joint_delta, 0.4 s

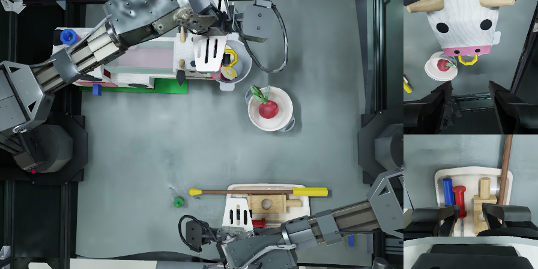R joints 22 27 -10 2 79 22, -180 -60 88, 0 -13 -99, 100 0 0, 30. L joints 28 22 -27 -10 76 33, 215 -17 232, 0 -37 -93, 99 -10 4, 53. Camera 9 3 859, 3 5 -100, 0 -100 -5

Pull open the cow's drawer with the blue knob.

R556525403507557560501 L477415580541535586499
